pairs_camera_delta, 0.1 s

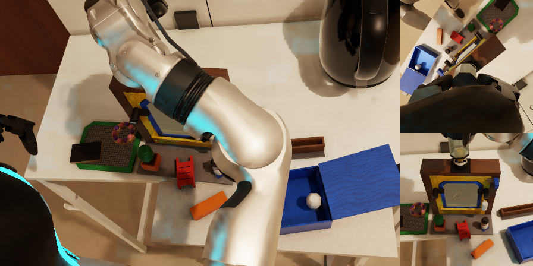R -80 -120 566, 23 51 83, -56 -62 54, 40, tips -31 59 128, -29 106 123, -56 44 54. L -299 45 671, 45 61 65, 58 -75 30, 32, tips 7 66 131, 4 105 135, 43 41 59. Camera 708, -20 -47 -86

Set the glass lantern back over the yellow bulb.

R: position x=+6 y=-6 z=+13 rotation rx=+2.1 ry=-0.1 rz=+2.2 grip=-40 index index_x=+0 index_y=+0 index_z=+0 middle middle_x=+0 middle_y=+0 middle_z=+0 | L: position x=+0 y=+0 z=+0 rotation rx=+0.0 ry=+0.1 rz=-0.1 grip=-3 index index_x=+0 index_y=-1 index_z=+0
